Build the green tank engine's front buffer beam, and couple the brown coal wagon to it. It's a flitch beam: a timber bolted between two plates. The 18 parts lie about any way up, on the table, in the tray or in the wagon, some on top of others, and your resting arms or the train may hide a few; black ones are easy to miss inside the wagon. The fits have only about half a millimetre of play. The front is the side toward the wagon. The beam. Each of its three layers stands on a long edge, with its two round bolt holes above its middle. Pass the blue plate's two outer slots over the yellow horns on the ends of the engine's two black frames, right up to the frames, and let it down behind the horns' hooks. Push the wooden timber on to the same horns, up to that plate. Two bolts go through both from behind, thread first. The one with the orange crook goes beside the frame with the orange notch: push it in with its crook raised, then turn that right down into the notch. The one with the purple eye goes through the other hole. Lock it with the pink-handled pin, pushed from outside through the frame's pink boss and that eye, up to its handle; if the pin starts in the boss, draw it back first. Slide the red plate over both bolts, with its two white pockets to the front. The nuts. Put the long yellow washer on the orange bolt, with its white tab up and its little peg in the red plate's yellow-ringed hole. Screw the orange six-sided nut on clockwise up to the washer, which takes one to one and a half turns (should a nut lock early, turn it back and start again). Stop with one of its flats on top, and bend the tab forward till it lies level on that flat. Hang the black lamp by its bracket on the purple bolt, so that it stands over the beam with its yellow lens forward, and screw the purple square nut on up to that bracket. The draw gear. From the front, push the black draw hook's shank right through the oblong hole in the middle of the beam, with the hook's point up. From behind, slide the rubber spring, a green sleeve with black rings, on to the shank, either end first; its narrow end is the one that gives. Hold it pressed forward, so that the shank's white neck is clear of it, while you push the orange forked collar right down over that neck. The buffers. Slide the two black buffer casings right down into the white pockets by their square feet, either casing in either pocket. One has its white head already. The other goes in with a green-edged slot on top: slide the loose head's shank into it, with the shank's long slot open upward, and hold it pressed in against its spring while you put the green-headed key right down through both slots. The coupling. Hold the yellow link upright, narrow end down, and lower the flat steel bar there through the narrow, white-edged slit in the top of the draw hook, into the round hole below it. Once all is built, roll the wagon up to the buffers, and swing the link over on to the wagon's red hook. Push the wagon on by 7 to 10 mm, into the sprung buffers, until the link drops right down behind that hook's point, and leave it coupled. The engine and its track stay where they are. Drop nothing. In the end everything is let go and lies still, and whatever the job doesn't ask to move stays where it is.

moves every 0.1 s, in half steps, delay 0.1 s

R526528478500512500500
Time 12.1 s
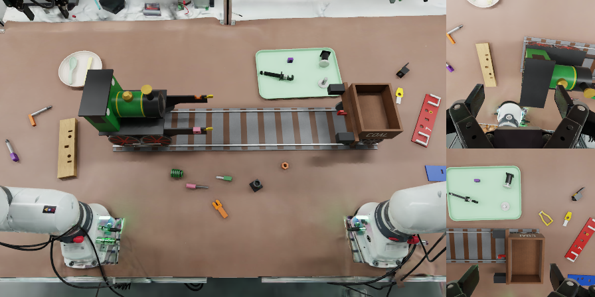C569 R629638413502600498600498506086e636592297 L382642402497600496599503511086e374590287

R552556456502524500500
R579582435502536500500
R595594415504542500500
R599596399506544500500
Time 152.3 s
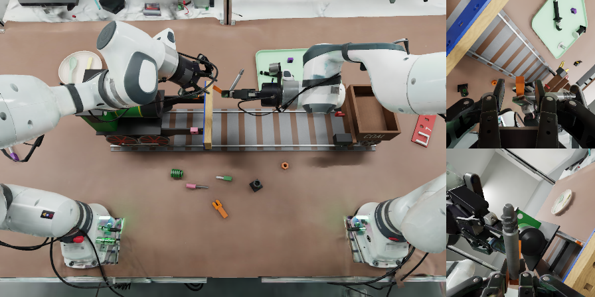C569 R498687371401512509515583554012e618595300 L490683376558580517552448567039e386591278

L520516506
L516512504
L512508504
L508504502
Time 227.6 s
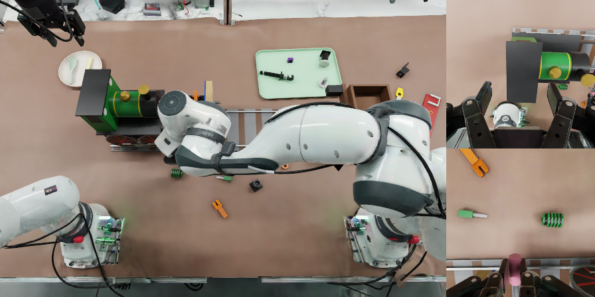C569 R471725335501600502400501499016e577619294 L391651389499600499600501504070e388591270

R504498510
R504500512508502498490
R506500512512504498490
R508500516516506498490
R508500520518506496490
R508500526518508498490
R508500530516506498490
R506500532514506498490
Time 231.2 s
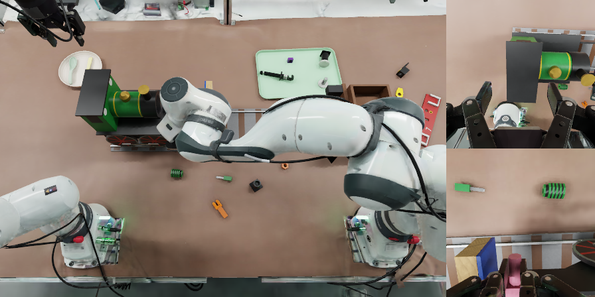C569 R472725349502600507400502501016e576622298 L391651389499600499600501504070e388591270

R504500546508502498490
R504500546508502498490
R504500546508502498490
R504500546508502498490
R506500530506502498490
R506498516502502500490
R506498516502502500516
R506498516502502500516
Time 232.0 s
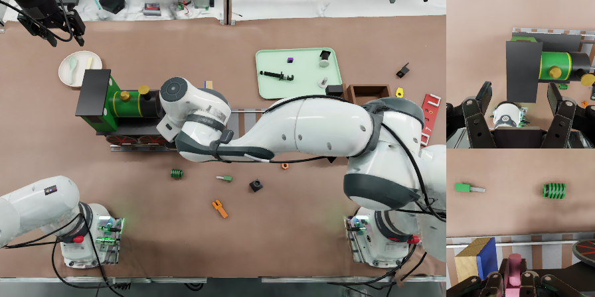C569 R472725349502600507400502501016e576622298 L391651389499600499600501504070e388591270

R506498516502502500516
R506498516502502500510
R504498510
R502498504
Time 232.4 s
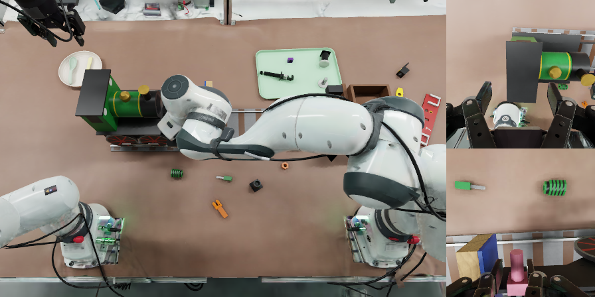C569 R472725351502600507400502502031e576621298 L391651389499600499600501504070e388591270

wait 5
R500476500
R500452498
R512428514504506500500
R526412528502512500500
R551424564502526498500
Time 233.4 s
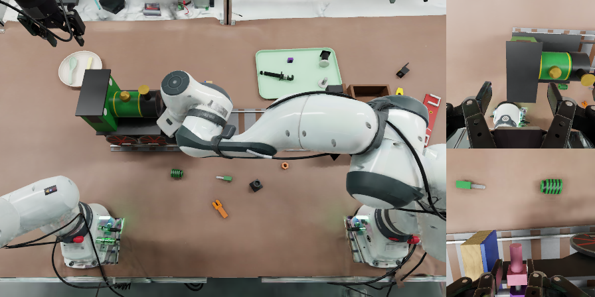C569 R472720352501600508400500503031e578620298 L391651389499600499600501504070e388591270

R571442593500540498500
R587462611498550500500
R593476617496554500500
R599486607496554502500
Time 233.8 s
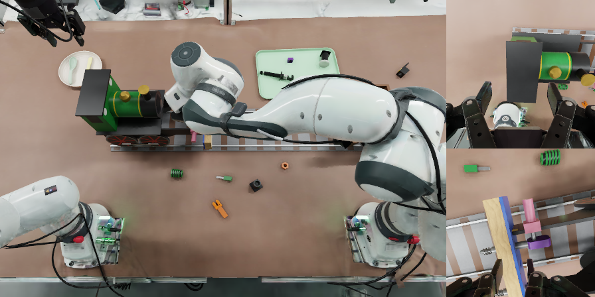C569 R482710368502600510402500519031e582616301 L391651389499600499600501504070e388591270

R603490597494556502500
R605492587494556504500
R605490583494556504500e542476530
R609492579494556504500e546476528
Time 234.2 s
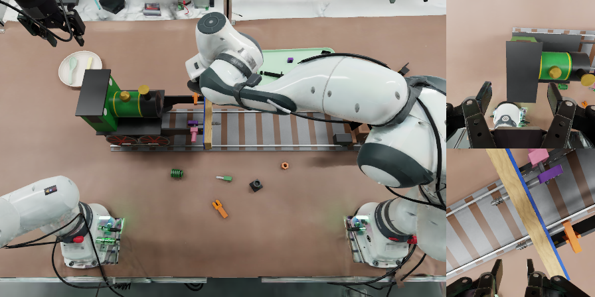C569 R497709388503600509410499544031e586615306 L391651389499600499600501504070e388591270

R611492577494556506500
R613494571496556506500
R613496569496556506500
R615496565496558506540
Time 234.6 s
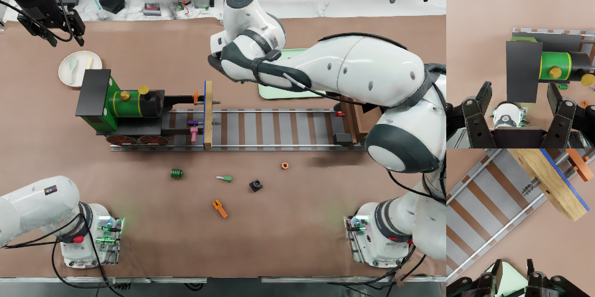C569 R516708403504600507425499566031e592613312 L391651389499600499600501504070e388591270

R617498561498558506540
R619500559498558506540
R622502555498558508540
R624502551498558508532
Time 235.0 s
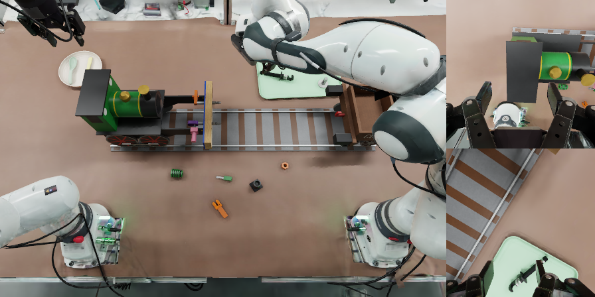C569 R535708416505600505445499584060e596611315 L391651389499600499600501504070e388591270

R626502547498558508520
R628504541498558508509
R628504537500558508500
R630506531500558508500e550478508
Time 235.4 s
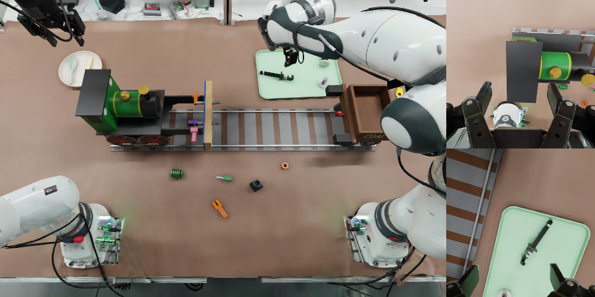C569 R557709426505600503470498595086e602609318 L391651389499600499600501504070e388591270

R630506527500560508500e550480508
R632508521500560508500
R632508515500560508500
R632510511500560508500
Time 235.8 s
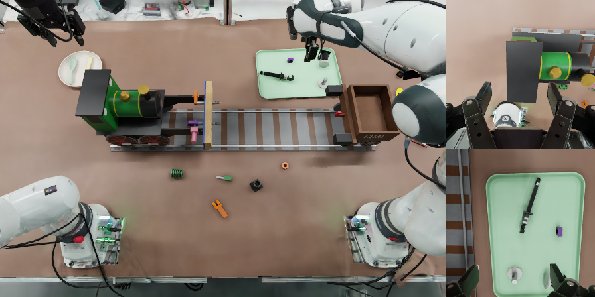C569 R580711433504600503497498600086e608608320 L391651389499600499600501504070e388591270

R632510507500560508500
R632512501500560506500
R632512497500560506500
R630514493502560506500
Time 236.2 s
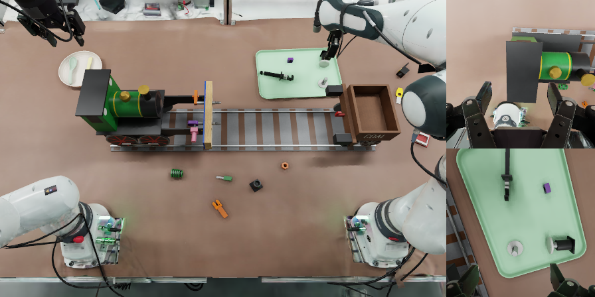C569 R603713436504600501526498597086e613606322 L391651389499600499600501504070e388591270

R630514489502562508500e546484498
R630516483502562508500e548482496
R630518475502562508500
R628518471502562508500
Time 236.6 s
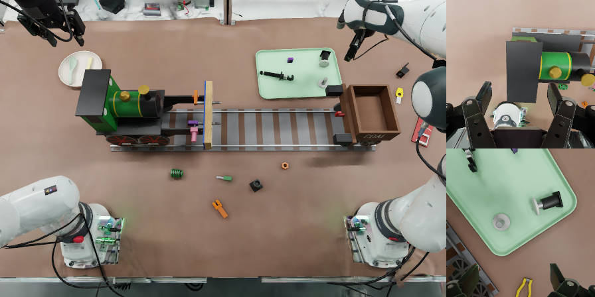C569 R627717436504600500552498585086e618606323 L391651389499600499600501504070e388591270

R626518467504562508500
R624520463504562508500
R622522457504562506500
R620524451504562506500
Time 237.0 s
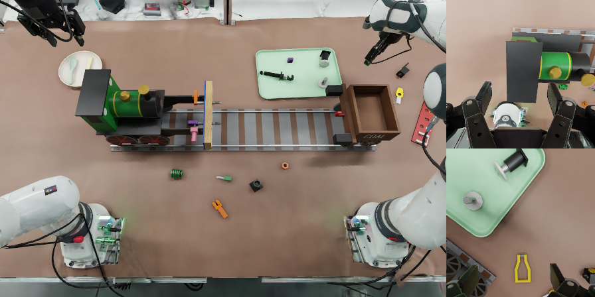C569 R650721431502600500575498566086e624605324 L391651389499600499600501504070e388591270

R620524449504564506500
R617526443504564506500
R615528439504564506500
R615530437504564506500
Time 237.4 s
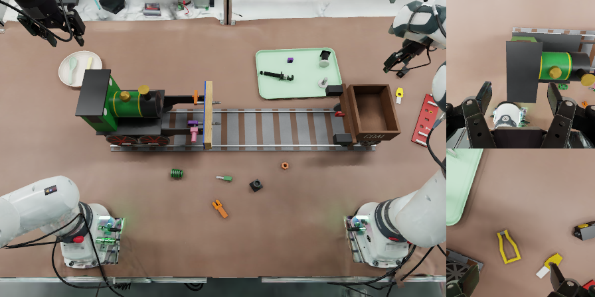C569 R671726423501600500591499541086e629604325 L391651389499600499600501504070e388591270

R613534435504564504500e540496498
R611536431504564504500e540498500
R609540427504566504500
R603544423504566504500
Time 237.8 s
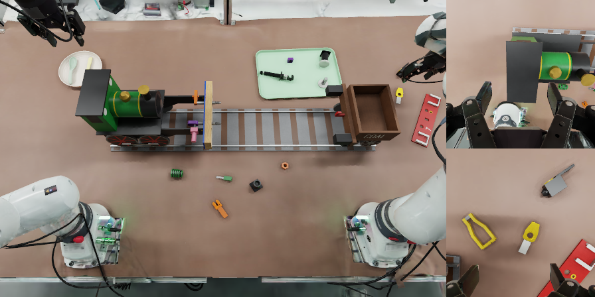C569 R691731412500600500599500511086e634604325 L391651389499600499600501504070e388591270

R601546421502566502500
R599554417502564502500
R597562415500564500500
R591570419500560498500
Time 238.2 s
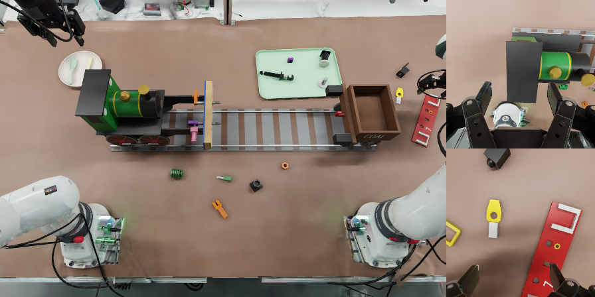C569 R705737400498600502599503484086e639604326 L391651389499600499600501504070e388591270

R585576423500558498500
R558580453500540498500
R532584480500526498500
R512562504500514498500
